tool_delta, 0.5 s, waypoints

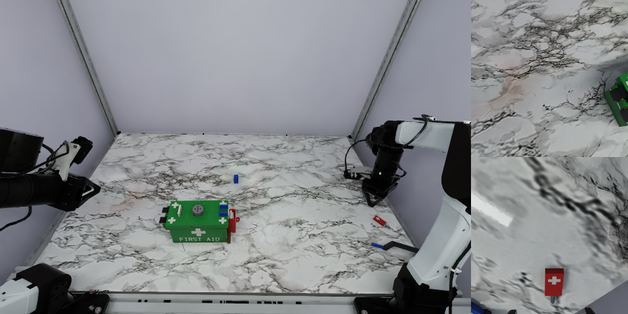R 452 572 469, 10 99 -13, 80 -1 60, 39. L -331 406 362, 23 71 67, 95 -1 -32, 23. Camera 643, 1 65 76, 100 -1 0

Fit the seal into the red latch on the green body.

R486505509501489502499 L500500500500500500501
